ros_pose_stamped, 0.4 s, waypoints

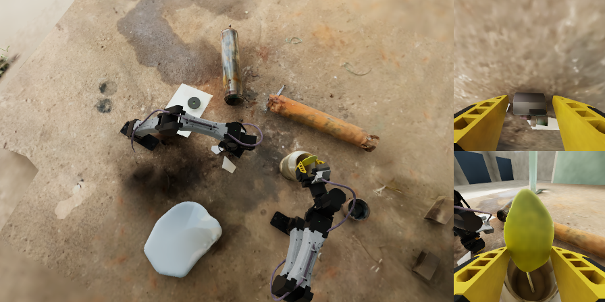R 240 -319 223, 74 64 -22, 65 -76 -1, 57. L 179 0 18, 0 2 -100, 1 -100 -2, 63. Camera -76 -133 1139, 20 13 -97, 52 -86 0
right_pose: {position: {x: 0.2401, y: -0.3186, z: 0.2228}, orientation: {x: -0.734, y: -0.271, z: -0.583, w: 0.220}}
right_gripper: {position: 0.0568}
left_pose: {position: {x: 0.1790, y: -0.0004, z: 0.0183}, orientation: {x: -1.000, y: -0.003, z: 0.000, w: 0.009}}
left_gripper: {position: 0.0631}

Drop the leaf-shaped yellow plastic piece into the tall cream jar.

right_pose: {position: {x: 0.2402, y: -0.3185, z: 0.2229}, orientation: {x: -0.733, y: -0.272, z: -0.583, w: 0.220}}
right_gripper: {position: 0.0159}
left_pose: {position: {x: 0.1784, y: 0.0011, z: 0.0161}, orientation: {x: -1.000, y: -0.003, z: 0.001, w: 0.012}}
left_gripper: {position: 0.0625}
